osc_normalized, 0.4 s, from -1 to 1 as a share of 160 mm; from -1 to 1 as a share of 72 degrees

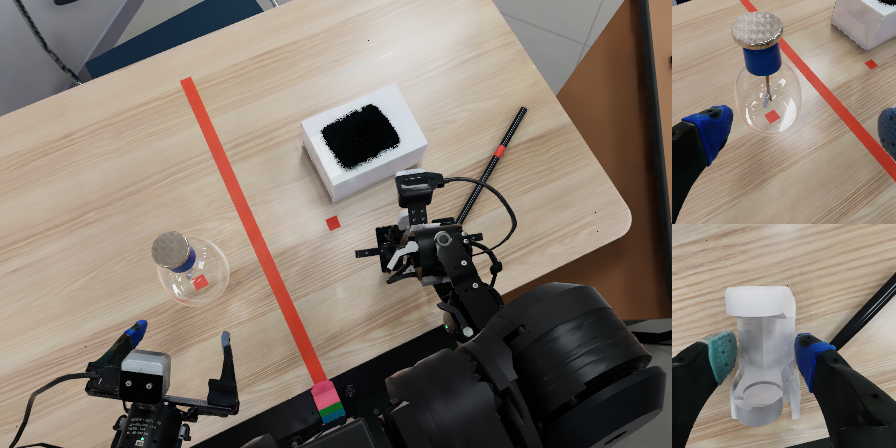R 210 -199 40, 32 -10 -94, -29 -96 0, 36. L 200 120 164, 78 -50 -38, -54 -84 0, 93. Camera 43 -4 872, 27 -13 -95, -43 -90 0

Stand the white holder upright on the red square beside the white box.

[0.355, 0.439, -0.051, 0.001, -0.008, 0.059, 1.00, 0.000, 0.000, 0.000, 0.000, 0.000, 0.000, -0.99]
